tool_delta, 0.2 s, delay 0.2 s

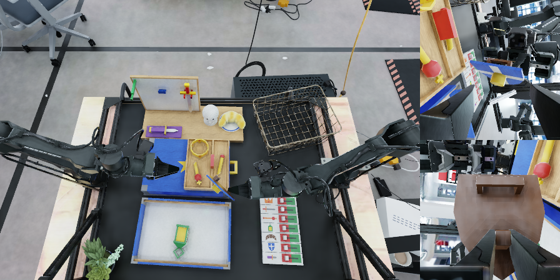R 66 723 161, -98 20 1, 20 96 19, 12. L -111 695 216, 97 23 -1, 22 -96 -18, 47. Camera 910, 0 91 42, 100 0 0

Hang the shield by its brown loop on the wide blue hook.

R546475518513524560488 L497514542483525442501
